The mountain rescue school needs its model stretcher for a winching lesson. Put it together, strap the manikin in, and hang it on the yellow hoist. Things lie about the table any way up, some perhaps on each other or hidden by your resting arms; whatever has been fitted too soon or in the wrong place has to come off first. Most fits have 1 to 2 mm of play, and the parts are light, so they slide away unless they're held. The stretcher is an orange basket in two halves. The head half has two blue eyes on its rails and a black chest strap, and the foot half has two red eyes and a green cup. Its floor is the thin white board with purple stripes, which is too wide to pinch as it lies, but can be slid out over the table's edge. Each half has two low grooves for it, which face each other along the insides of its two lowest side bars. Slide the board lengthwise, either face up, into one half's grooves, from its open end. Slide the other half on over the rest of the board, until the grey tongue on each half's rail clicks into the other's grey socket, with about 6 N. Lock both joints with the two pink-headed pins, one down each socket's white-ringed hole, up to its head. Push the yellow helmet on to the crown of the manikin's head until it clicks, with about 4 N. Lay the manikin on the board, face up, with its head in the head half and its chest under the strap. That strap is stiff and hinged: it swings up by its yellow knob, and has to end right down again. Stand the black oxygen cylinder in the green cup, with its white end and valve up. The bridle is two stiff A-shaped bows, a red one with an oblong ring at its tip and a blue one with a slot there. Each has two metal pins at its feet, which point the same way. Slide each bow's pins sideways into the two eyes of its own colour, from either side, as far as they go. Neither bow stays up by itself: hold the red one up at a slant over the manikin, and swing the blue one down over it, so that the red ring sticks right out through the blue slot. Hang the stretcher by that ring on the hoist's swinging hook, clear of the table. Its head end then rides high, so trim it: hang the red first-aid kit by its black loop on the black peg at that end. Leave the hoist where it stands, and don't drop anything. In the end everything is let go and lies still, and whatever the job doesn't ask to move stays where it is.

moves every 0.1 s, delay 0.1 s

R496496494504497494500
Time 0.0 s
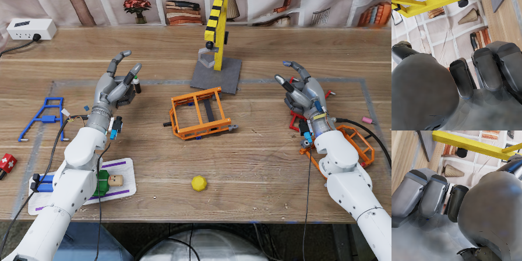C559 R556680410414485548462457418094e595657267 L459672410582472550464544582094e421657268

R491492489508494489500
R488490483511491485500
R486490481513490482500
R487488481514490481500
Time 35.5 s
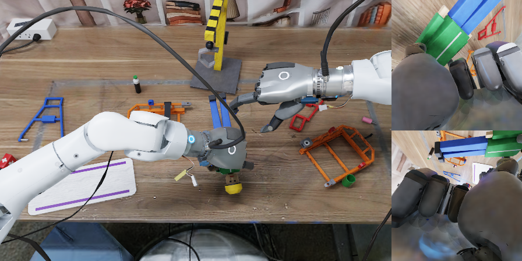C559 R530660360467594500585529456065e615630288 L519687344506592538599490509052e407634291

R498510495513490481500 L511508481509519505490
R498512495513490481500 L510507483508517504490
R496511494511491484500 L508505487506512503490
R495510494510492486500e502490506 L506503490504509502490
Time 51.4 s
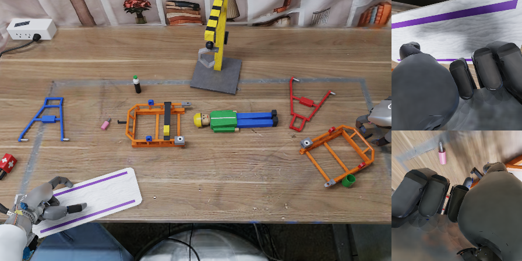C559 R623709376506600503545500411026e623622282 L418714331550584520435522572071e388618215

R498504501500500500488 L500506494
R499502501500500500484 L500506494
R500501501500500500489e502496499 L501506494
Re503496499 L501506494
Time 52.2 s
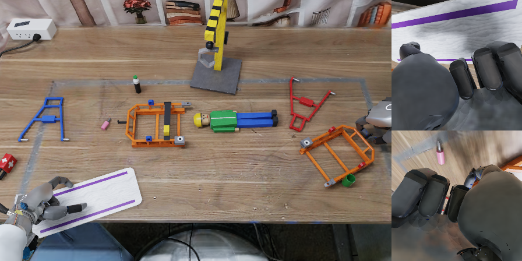C559 R622710376505600503545500411004e623621282 L418714331550584520435522572071e388618215

L500506494
L500506494
L501506494
L501506494
L500506494
L500506494
R492494497 L501494496
R483488495500501500499 L500482499
R473491491501501500499 L485471498496497494500
R467500486500501499499 L469465497494494488500
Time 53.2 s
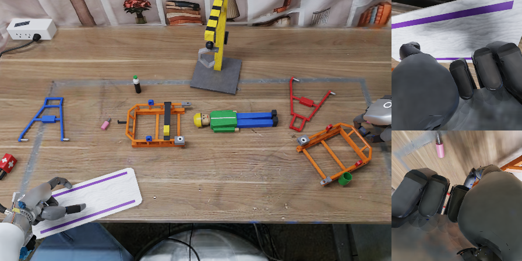C559 R618706376505600503543501410004e625621277 L418711330553583517435527571071e388616214

R462505482499501499499 L453468491492491485500
R461504483 L446472487490489483500
R462503485500501500499 L450480486489489482500
R462502486e500508478 L457485487490489482500
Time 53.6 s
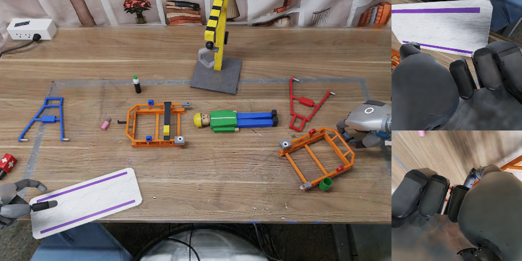C559 R605707371506600503541500409004e629621265 L404700324570570512438552558071e389612208

R461502485500501501499e498512479 L464491488490489481500
R460500487 L467494488489489481500
R461499488500502501499 L470497488489490481491
R461499488 L473499489489490481491
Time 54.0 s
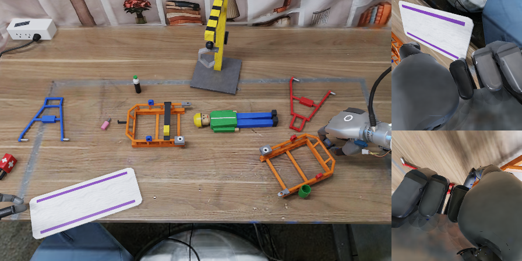C559 R591707366507600503539500408004e629624258 L392696317586549514450577540070e388612210

R460499488500501501499 L475505488488489481479
R461499488500501501499e493516487 L478508488488490481484
R461498488501502501499e492518488 L483518488489490481483
R460497489 L487526488489490481490
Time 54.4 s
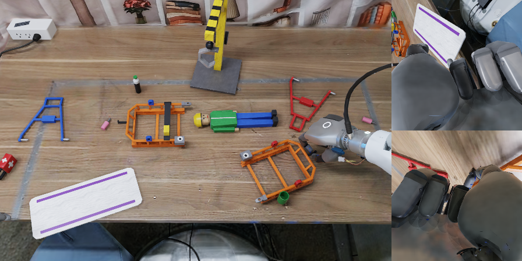C559 R577708361507600502536499407004e627629253 L384698311595525520471594520043e386615219

R460498489501501501499 L496541487488490481500
R460499489500502501499 L502551489488490481500
R459499488 L515540499492493487500
R459498489500501501499 L525524511497496493500
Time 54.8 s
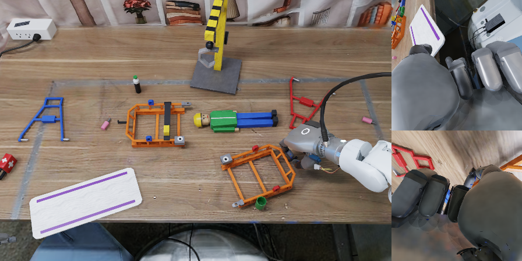C559 R563708357507600502533500406004e624635250 L384715304595504531495600501035e387624231

R459497490501501501499 L526507514500498497500
R458496490501501501499 L524502509
R458497489500502502499 L513499504
R458497490 L505500500e498496502
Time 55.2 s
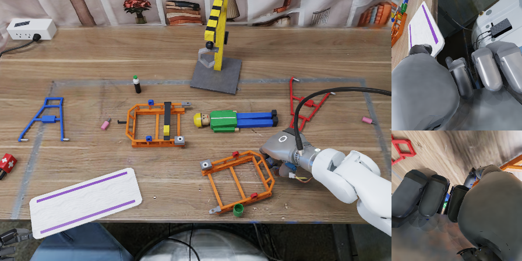C559 R549708352508600502530499405004e619642249 L392718309594501534500600499035e388628231

R459497490501501501499 Le498496504
R459497490501501501499 L499502498
R457497489500501502499 L498501499
R458497490500502502499
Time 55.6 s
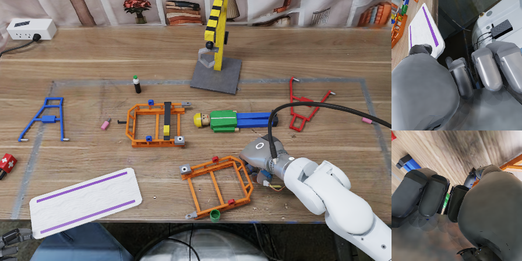C559 R534708347508600502528500404004e611650249 L393718308594500534500600499035e388627231

R458497490
R458497489500501502499
R460498489
R461499490500501501499
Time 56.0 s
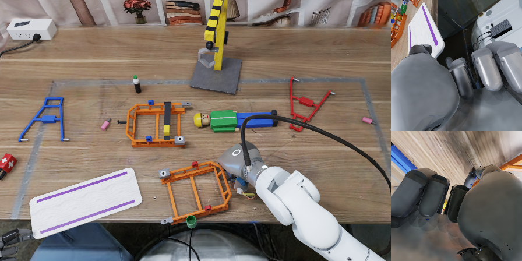C559 R520708343507600502525500403004e601657250 L393718308594501534500600499035e388627231

R470505493
R478509495
R490507498
R496503500
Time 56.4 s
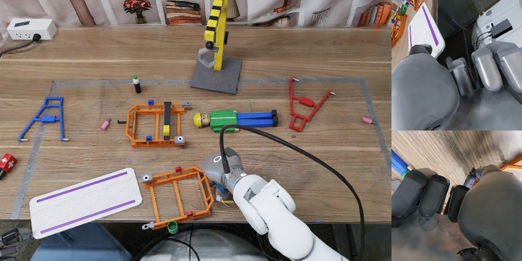C559 R510710340507600502524500403004e593661250 L393718309594501534500600499035e388627231

hold
hold
hold
L509500501500500499492
L516500502500500499492
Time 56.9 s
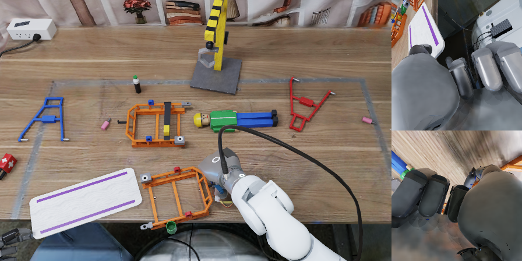C559 R510710340507600502524500403004e593662250 L393718309594501534500600499033e388627231

L519499502
L513500500
L510500500
L509500501
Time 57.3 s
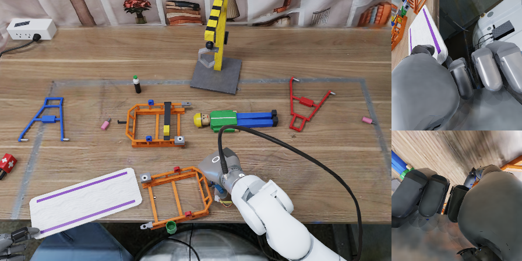C559 R510710340507600502524500403004e593662250 L398718310594500534500600500027e388627229

L510500502
L510500502
L509500501
L506499500
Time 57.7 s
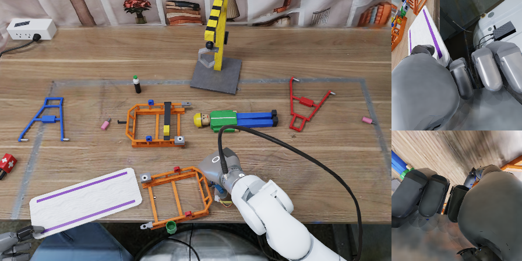C559 R510710340507600502524500403004e593662250 L401718311594500534500600500027e388627228

L504500501500500500485
L504501502500500500485
L503500502500500499484
L503500501500500499490
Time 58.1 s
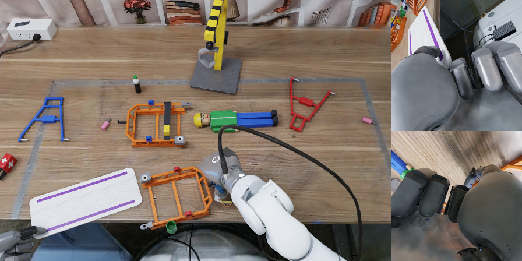C559 R510710340507600502524500403004e593662250 L402719312594500533500600500007e388627228

hold
hold
hold
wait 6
L498493497
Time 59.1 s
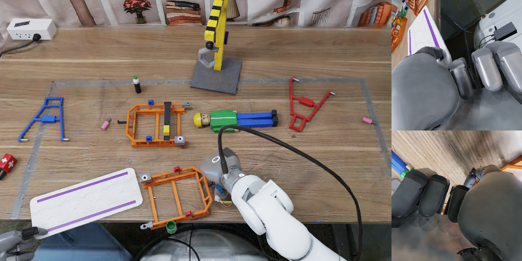C559 R510710340507600502524500403004e593662250 L403719312594500534500600499003e388627228

L497487494
L489490478499505500500
L481496465499509500500
L489503473499507501500
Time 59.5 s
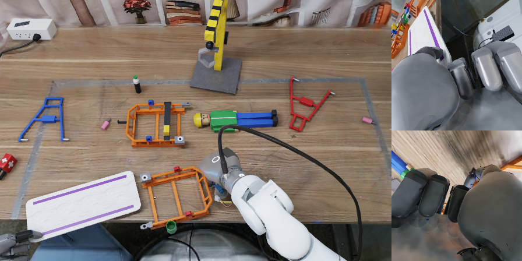C559 R510710340507600502524500403004e593662250 L401714307596499529501600500003e387624226

L503504486499503501500
L513502496
L513501500
L508501501
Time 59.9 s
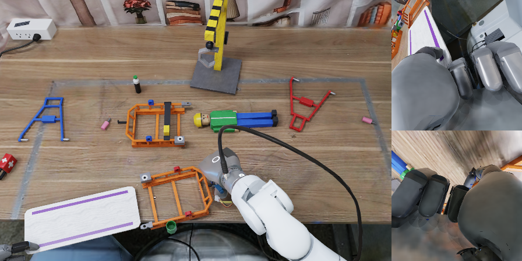C559 R510710340507600502524500403004e593662250 L402716302597500525500600499003e387623225

L503500500
hold
hold
hold
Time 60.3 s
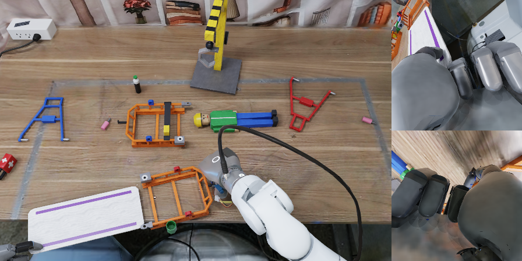C559 R510710340507600502524500403004e593662250 L403716302597500524501600499003e387623225

hold
L501500498499500500500
L502500495498499500500
L501500496
L500500498
L503500500
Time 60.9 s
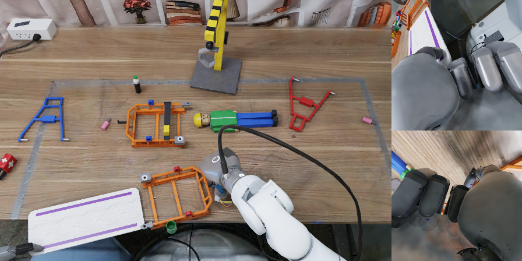C559 R510710340507600502524500403004e593662250 L404716301597500525501600498003e387622224

L506500501
L506500501
L506500501
L506500502
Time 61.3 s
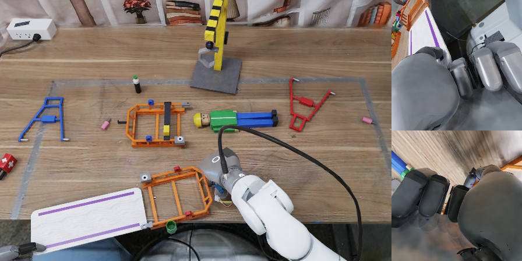C559 R510710340507600502524500403004e593662250 L406716301597500525500600497003e387622223

L506499501
L506499501
L507500501
L505500501
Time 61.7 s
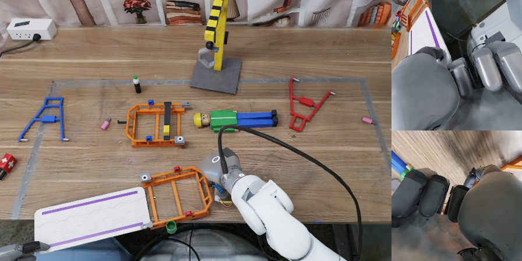C559 R510710340507600502524500403004e593662250 L408716302597500525500600497003e387622222

L506500501
L508499502
L508499501
L506500501
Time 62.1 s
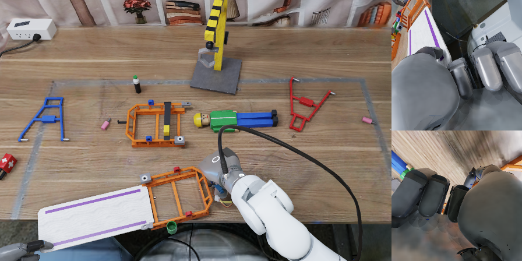C559 R510710340507600502524500403004e593662250 L410716302597500525500600497003e388622222

L507500501
L507500501
L504499501
hold
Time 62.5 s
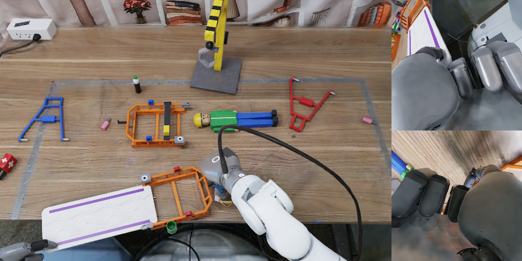C559 R510710340507600502524500403004e593662250 L412716303597500525500600497003e388622221

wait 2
L511500503
L523500505
L530499506
L529499506
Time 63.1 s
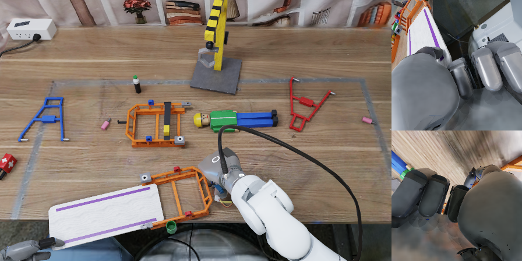C559 R510710340507600502524500403004e593662250 L418716304597501526500600497003e388623220

L529500506499500499500
L530500506
L529499506
L527499505
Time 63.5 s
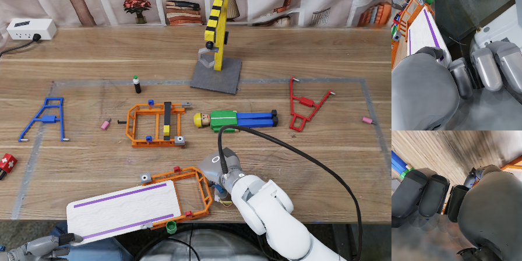C559 R510710340507600502524500403004e593662250 L428716307597500526501600496003e390625219

L519499504
L515500503
L514500503
L514500503
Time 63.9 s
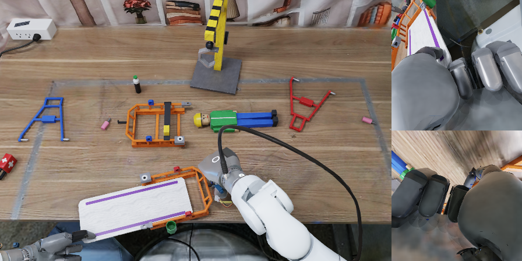C559 R510710340507600502524500403004e593662250 L436716308597500526501600496003e391627219

L512500503
L508500502
L507500501
L508500502
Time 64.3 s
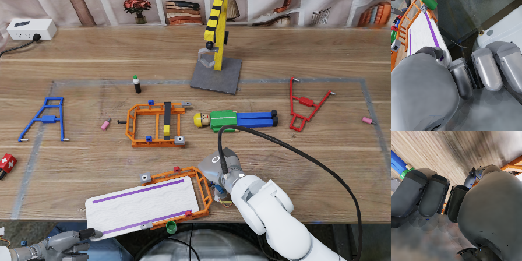C559 R510710340507600502524500403004e593662250 L439716309597500526501600496003e391628219

L509500502
L509500502
L506500501
L503500500
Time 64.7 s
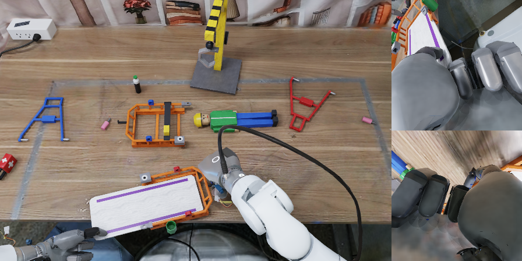C559 R510710340507600502524500403004e593662250 L442716310597500526501600496003e392629219

hold
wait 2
L501500500499500500526
L501500500499500500526
L500500500500500500517
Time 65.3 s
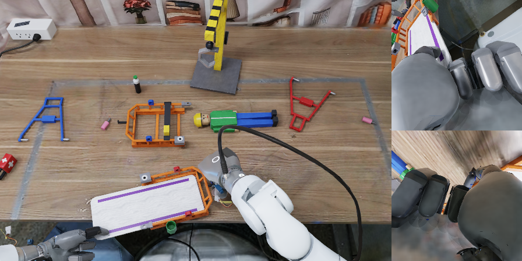C559 R509710340507600502524500403004e593662250 L443716310597500526501600496015e392629219

hold
hold
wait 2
L488501497
L478501495
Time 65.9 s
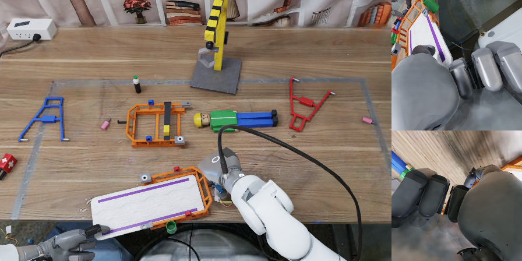C559 R509710340507600502524500403004e593662250 L442716310597499526502600496024e392629218

L468501488
L466500481
R511497502500502500499 L474491485502502504500
R521494505 L484481493506505507500
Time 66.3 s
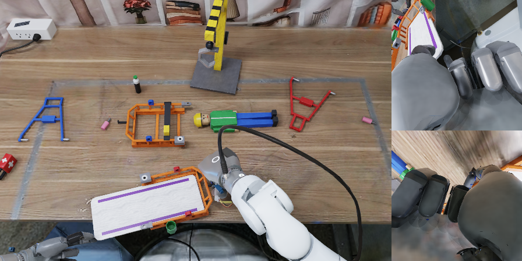C559 R510710340507600502524500403004e593661250 L432715305597500525501600497024e390624217

R532494510501504499499 L498461516512510510500
R538494515502504499499 L505451531514513512500
R538495515502504500499 L509451541516515513500
R540495517503504499499 L510459542517515514500
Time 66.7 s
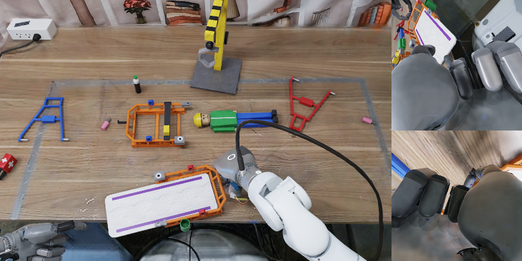C559 R520710342507600500521498402004e600658248 L430701312599511513487598513024e387617217

R539495516502504499499 L511470542517515514500
R538495515502504499499 L511477543518516513500
R539495515502504499499 L511485543517516513500
R539495515502504499499 L511490542517515514500
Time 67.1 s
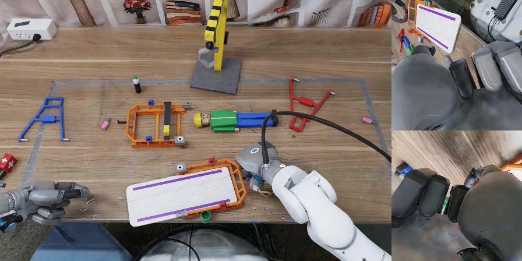C559 R534710346507600500516499401004e607653247 L434691328596529497474588539024e384613226

R540495516502504499499 L510492541517515514500
R539495515502503499499 L510493541517516514500e498500533
R539495515502503499499 L509496541516515514500e499501534
R539495515502504498499 L510494543517515513500
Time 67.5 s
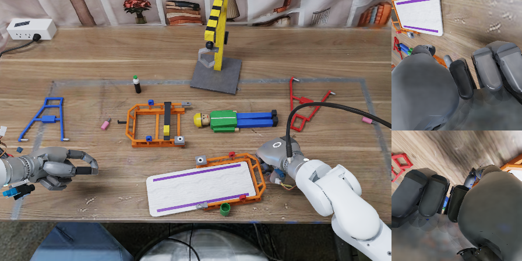C559 R548710350507600499513498401004e613648245 L437690343585550486468571563024e382611239

R540495515502504498499 L509495543517515514500
R539496515502504499499 L507498542516515515500e502503533
R540495515502504499499 L506498542516515516505e506525525
R540495514502503499499 L513493546518514513505
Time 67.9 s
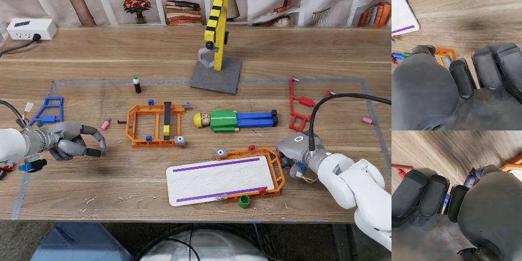C559 R562710354508600499508499400004e618643244 L439691357568571482471549583025e382610252

R539496514502503498499 L515492546518514513500
R539496515502504498499 L513497543516514514500
R531499512502503499499 L513499542515514514500e516528526
R525501510e506491502 L513501541515513514500e517525526
